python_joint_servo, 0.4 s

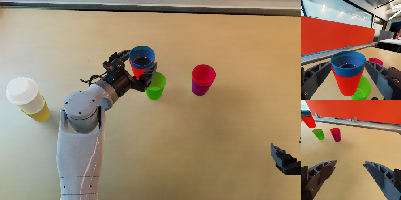R joints -119 -79 125 -134 -2 49 49, 350 -312 143, 77 20 -60, 25 -97 -1, 79. L joints 76 -89 -93 -87 5 17 -40, 599 85 179, 81 -57 -14, -58 -82 0, 75. Camera 102 48 813, 49 2 -87, 3 -100 0
right.servo_j([-2.072, -1.384, 2.188, -2.336, -0.041, 0.861, 0.858])
right.gripper.move(0.079)
left.servo_j([1.318, -1.545, -1.621, -1.521, 0.087, 0.288, -0.697])
left.gripper.move(0.075)

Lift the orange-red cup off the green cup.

left.servo_j([1.332, -1.535, -1.701, -1.467, 0.085, 0.221, -0.628])
left.gripper.move(0.034)
